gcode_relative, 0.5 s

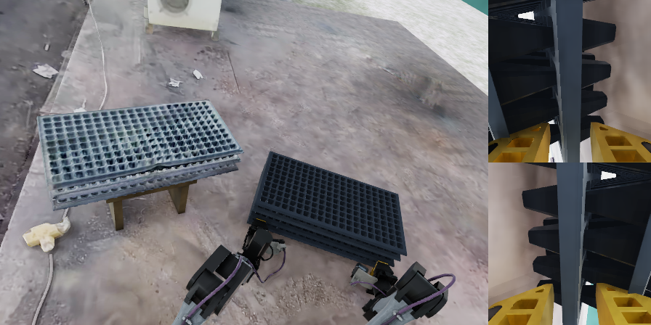R 283 -570 39, 88 -42 -23, 21 -8 97, 25. L 476 -167 37, 87 -41 -27, -24 13 -96, 24. Camera -130 225 978, 67 -29 -68, -19 -96 22

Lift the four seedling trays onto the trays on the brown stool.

T1 G91 G1 X0.3 Y-0.4 Z0.1 A0.0 B0.1 C-0.1 S20.0
T2 G91 G1 X-0.1 Y-0.4 Z-1.0 A0.0 B0.2 C0.0 S19.1
